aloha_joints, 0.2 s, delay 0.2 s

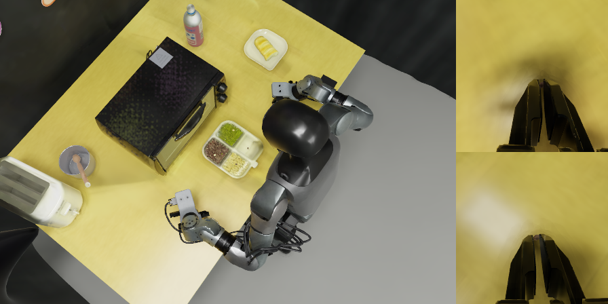R joints 9 -36 -11 -28 1 42 53, 195 -215 11, 46 38 -80, 64 -77 0, 5. L joints 8 42 21 -21 -2 44 -58, 207 255 11, 48 -35 -80, -58 -81 1, 4. Camera -13 325 1232, 18 -23 -96, -79 -62 0
[0.135, 0.741, 0.373, -0.360, -0.041, 0.771, -1.018, 0.05, 0.159, -0.635, -0.184, -0.492, 0.019, 0.741, 0.933, 0.06]

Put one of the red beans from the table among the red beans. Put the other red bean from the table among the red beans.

[0.145, 0.780, 0.426, -0.448, -0.070, 0.870, -1.059, 0.00, 0.166, -0.667, -0.244, -0.600, 0.057, 0.855, 0.973, 0.00]
